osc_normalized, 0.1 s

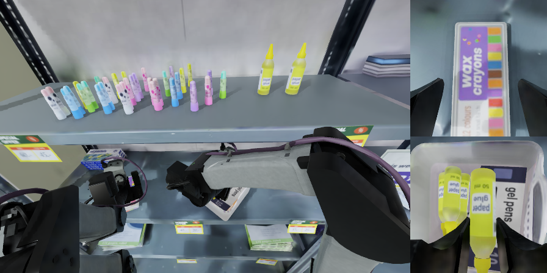R 275 -20 114, 77 -43 -47, -52 -85 -7, 29. L 283 359 50, 85 36 -39, 39 -92 -1, 85. Camera -84 10 557, 82 7 -57, 6 -100 -3

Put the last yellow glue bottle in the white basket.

[0.051, 0.025, 0.007, 0.035, -0.036, 0.004, 0.59, 0.009, 0.006, -0.018, -0.014, 0.001, 0.004, -1.00]
